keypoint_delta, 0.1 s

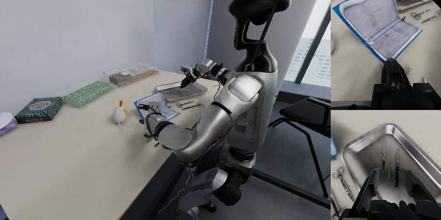R 101 388 910, -68 72 11, 17 0 99, 46. L -40 430 571, 3 60 80, 100 0 -4, 0. Camera 442, 0 53 85, 100 0 0

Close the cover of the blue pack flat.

R463490478528513457495511468 L500502498502503499502504498
